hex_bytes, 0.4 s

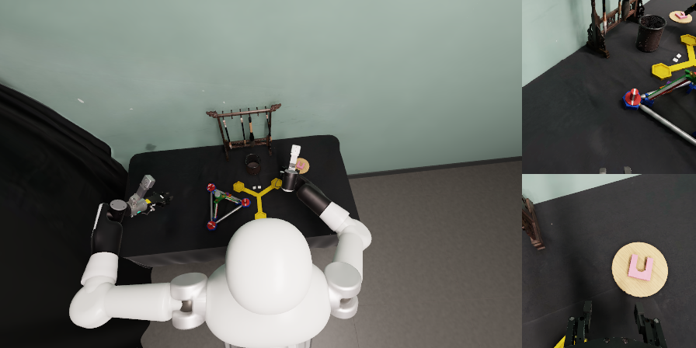R 136 1187 604, 13 78 62, 97 2 -24, 53. L -472 1115 425, 47 71 53, 74 0 -67, 22. Camera 1267, -2 90 44, 100 2 0

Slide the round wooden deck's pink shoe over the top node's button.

87E8F98F07287D78E63C7800800800800800800AFF
